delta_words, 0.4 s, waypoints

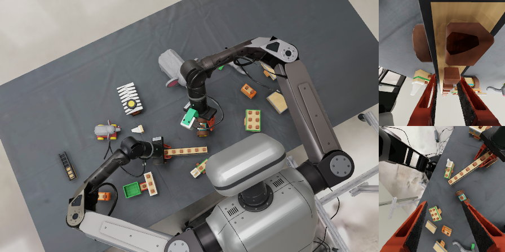R 49 1011 223, 16 85 -50, -79 42 45, 65. L -87 1213 142, 50 86 4, -7 0 100, 31. Camera 1281, 0 98 21, 100 0 0

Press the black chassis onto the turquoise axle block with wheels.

R right 0 tipaway 0 open 1 L right 1 down 3 near 2 cw 1 close 13
